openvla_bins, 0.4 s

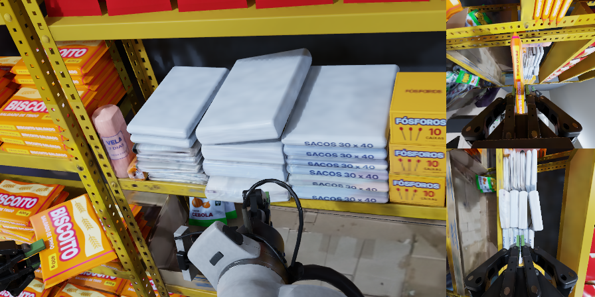R 61 83 894, 12 -43 89, -18 -89 -41, 6. L -346 196 1078, 88 -42 22, -21 -76 -62, 24. Camera 1056, -21 -75 -62

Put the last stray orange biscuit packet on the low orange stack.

152 73 130 81 137 140 0 63 155 186 108 65 79 1
